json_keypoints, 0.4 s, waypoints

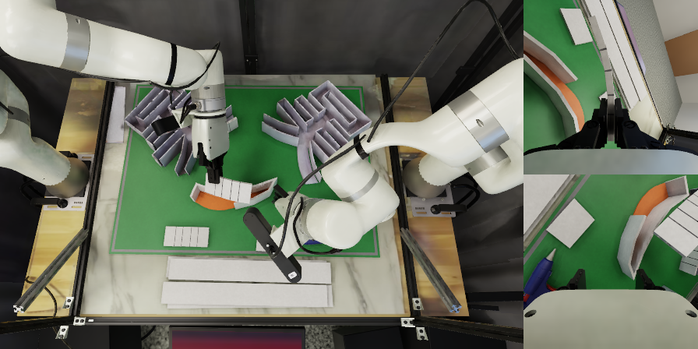R -133 -110 157, 31 25 -92, 70 59 40, 63. L -50 67 162, -75 -3 -66, -61 41 68, 7. Camera -332 -57 970, 34 1 -94, 0 -100 -1
{"right": {"points": [-170.0, -140.2, 267.0, -161.8, -134.2, 140.5, -103.6, -85.2, 173.8]}, "left": {"points": [41.0, 70.5, 240.6, -57.7, 72.4, 171.1, -41.4, 61.3, 152.9]}}

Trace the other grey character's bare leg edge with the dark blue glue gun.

{"right": {"points": [-141.9, -205.1, 225.0, -143.4, -231.0, 100.5, -120.5, -150.6, 112.1]}, "left": {"points": [73.3, 74.9, 252.8, 7.6, 91.8, 153.3, 17.0, 75.5, 146.4]}}
